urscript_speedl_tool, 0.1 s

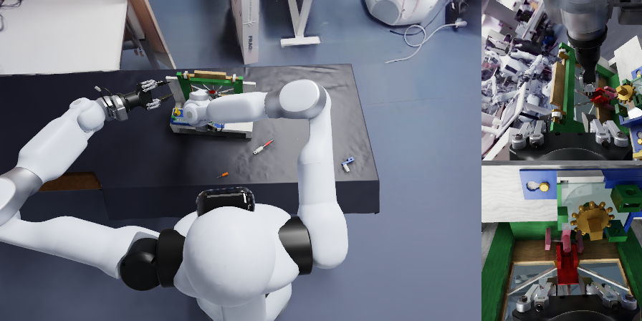R -129 1007 657, 4 71 70, -100 -3 8, 30. L -269 880 592, 71 40 57, 3 80 -60, 45. Camera 1167, -1 94 34, 100 1 0

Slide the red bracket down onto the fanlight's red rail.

speedl(in_tool([0.013, -0.002, 0.011, 0.00, 0.00, 0.00]), a=5) # right
rq_move(255) # right
speedl(in_tool([0.000, 0.000, 0.000, 0.00, 0.00, 0.00]), a=5) # left
rq_move(124) # left
